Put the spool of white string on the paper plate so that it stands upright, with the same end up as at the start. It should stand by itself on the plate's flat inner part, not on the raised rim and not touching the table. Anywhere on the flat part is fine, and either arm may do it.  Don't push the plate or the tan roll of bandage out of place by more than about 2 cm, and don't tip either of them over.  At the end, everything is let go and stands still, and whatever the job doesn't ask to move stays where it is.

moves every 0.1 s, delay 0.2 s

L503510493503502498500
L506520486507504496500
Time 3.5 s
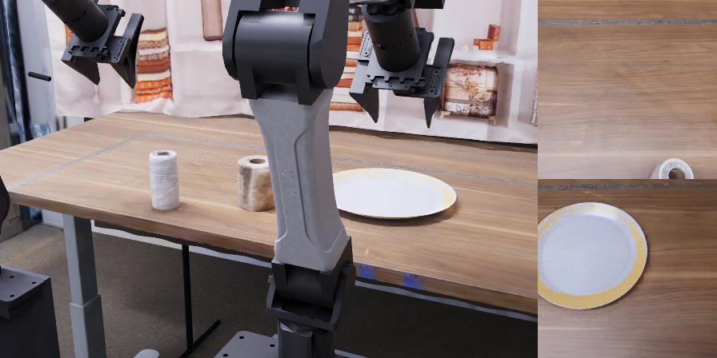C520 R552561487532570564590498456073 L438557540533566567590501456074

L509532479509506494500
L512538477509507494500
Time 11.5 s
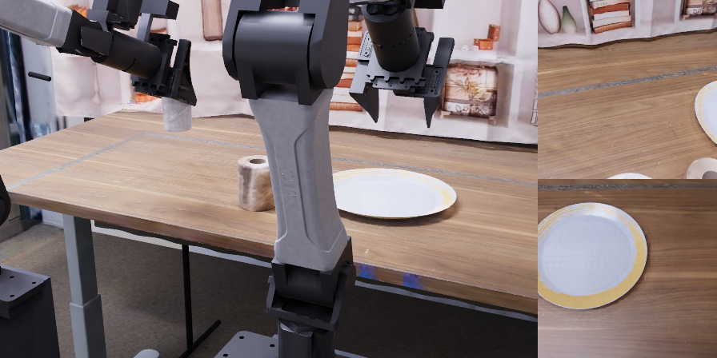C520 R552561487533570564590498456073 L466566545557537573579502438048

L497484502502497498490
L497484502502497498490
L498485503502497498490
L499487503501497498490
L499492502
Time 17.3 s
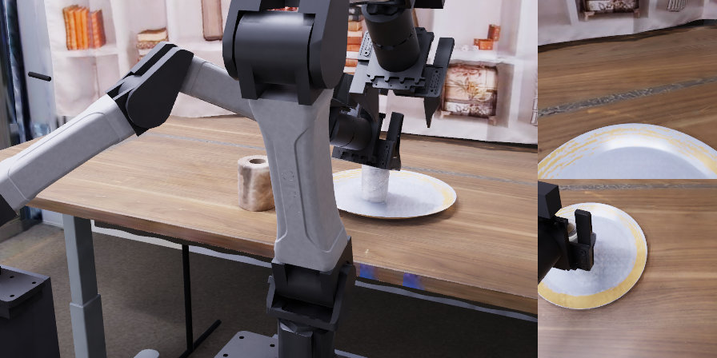C520 R552561487533570564590498456073 L557598551563532571575500433074

L482496480499501503500
L485469480
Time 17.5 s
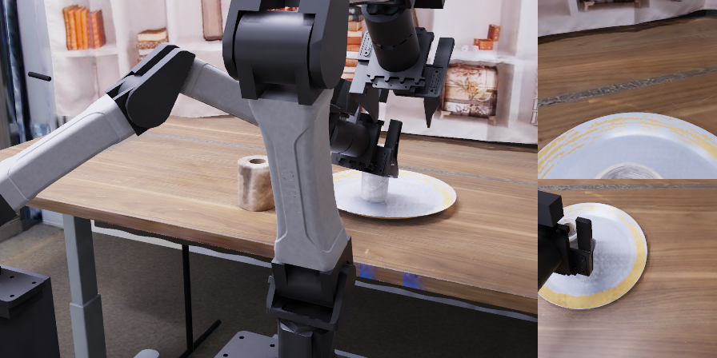C520 R552561487533570564590498456073 L554605548561538569574503433074

L486453481502500495500
L486453482502500495500
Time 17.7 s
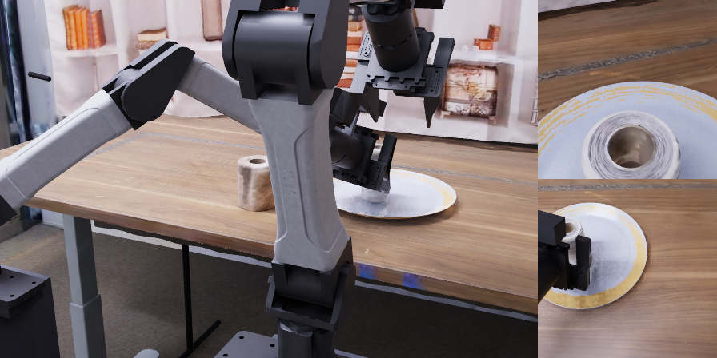C520 R552561487533570564590498456073 L550604545561540569574504432074

L483464482502499497500
L481476482
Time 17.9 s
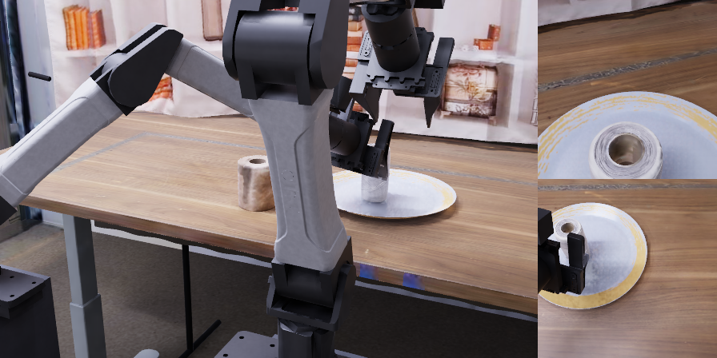C520 R552561487533570564590498456073 L549594542562537569574502432074

L479485481
L479487481
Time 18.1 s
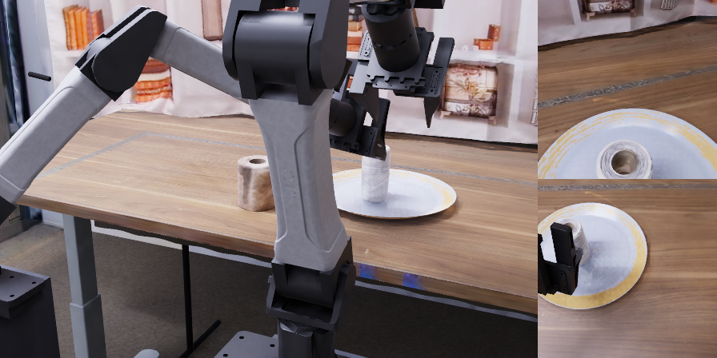C520 R552561487533570564590498456073 L547586539563534570574502433074

L478486481
L483493487
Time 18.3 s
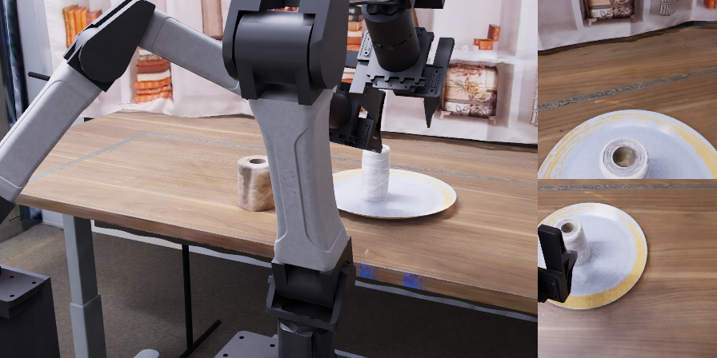C520 R552561487533570564590498456073 L544583536563534570574502433074

L487503492499500503500
L491513496498500504500
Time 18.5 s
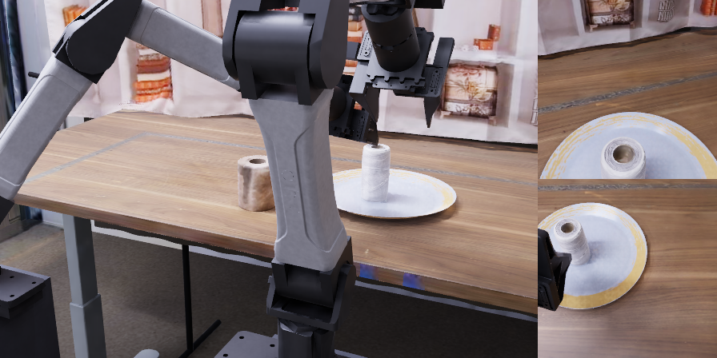C520 R552561487533570564590498456073 L542577534564532570574501433074

L491522498498500505500
L491522498498500506500
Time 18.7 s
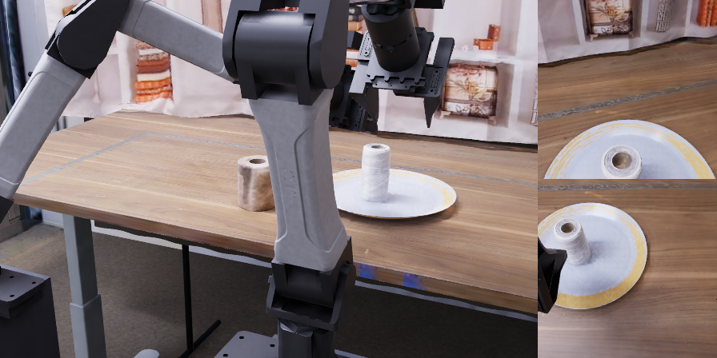C520 R552561487533570564590498456073 L542575533564531570574500433074

L492521498498500505500
L492519498498500505500
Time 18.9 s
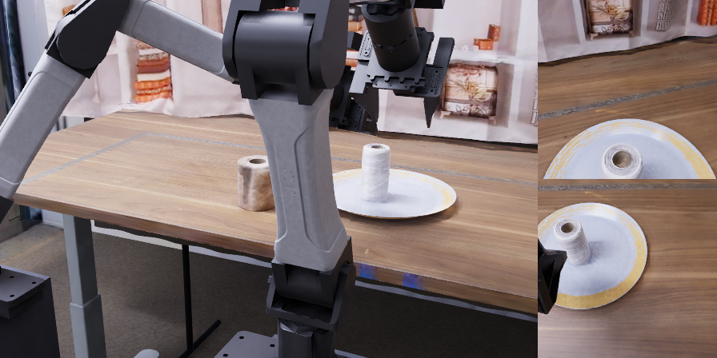C520 R552561487533570564590498456073 L542576533564532570574500433074

L492519498498500505500
L492518498498500505500
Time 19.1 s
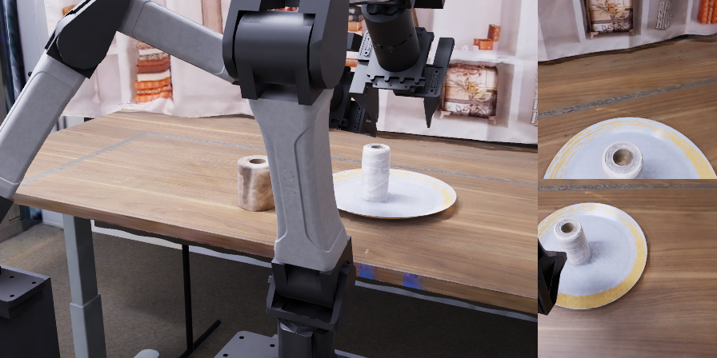C520 R552561487533570564590498456073 L542576533564532570574500433074

L492518498498500505500
L492519498498500505500
L492518498498500505500
L492519498498500505500
L492519498498500505500
L492519498498500505500
L492519498498500505500
L492519498498500505500
L493516499498500504500
L496510499499500503500
